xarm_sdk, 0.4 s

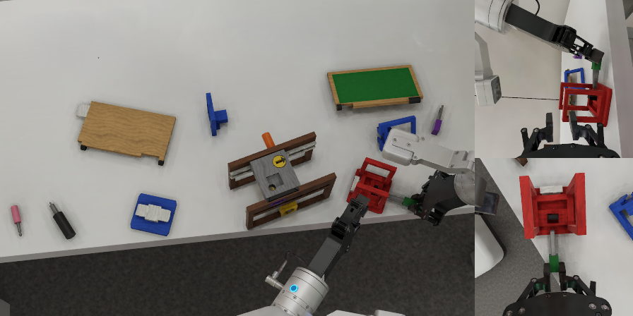R 509 -245 28, 16 29 -94, 88 -47 0, 11. L 497 -137 77, 75 -66 -3, -13 -10 -99, 22. Camera 193 89 1060, 38 -5 -92, -12 -99 0
right.set_servo_cartesian([508.9, -244.5, 27.7, 179.8, -19.6, 61.9])
right.set_gripper_position(133)
left.set_servo_cartesian([496.6, -137.3, 77.2, -91.6, -9.2, -131.2])
left.set_gripper_position(263)

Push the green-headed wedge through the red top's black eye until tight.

right.set_servo_cartesian([510.0, -244.5, 28.6, 179.7, -19.6, 61.9])
right.set_gripper_position(0)
left.set_servo_cartesian([499.2, -136.7, 65.2, -89.9, -0.4, -132.7])
left.set_gripper_position(250)
